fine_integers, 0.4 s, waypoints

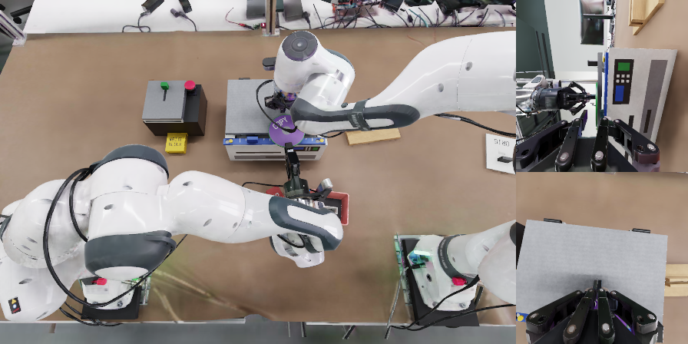R 464 -33 179, 20 3 -98, 11 -99 -1, 2. L 324 -44 169, 99 13 -2, -2 -1 -100, 26. Camera -14 35 938, 32 2 -95, 0 -100 -2
46447,-3307,17897,-31049,-1721,-3122,189,32429,-4447,16906,-12855,11241,-11108,2636

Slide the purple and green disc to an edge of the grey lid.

46419,-3283,17896,-31051,-1723,-3140,203,34241,-4880,16795,-12620,11343,-11237,2564
